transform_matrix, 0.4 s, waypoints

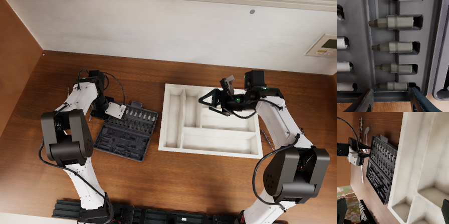R 420 -91 179, 13 82 -55, 16 -57 -81, 93. L 392 332 34, -2 0 -100, -99 16 2, 36. Camera 58 35 845, 43 3 -90, 10 -99 2
right matrix: 0.979 0.158 0.129 0.420 -0.017 -0.568 0.823 -0.091 0.204 -0.807 -0.554 0.179; gripper: 0.093
left matrix: -0.164 -0.986 -0.016 0.392 -0.986 0.164 -0.004 0.332 0.007 0.015 -1.000 0.034; gripper: 0.036

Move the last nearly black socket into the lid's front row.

right matrix: 0.979 0.160 0.129 0.420 -0.016 -0.568 0.823 -0.091 0.204 -0.807 -0.554 0.179
left matrix: -0.164 -0.986 0.026 0.396 -0.986 0.164 0.008 0.332 -0.012 -0.025 -1.000 0.056
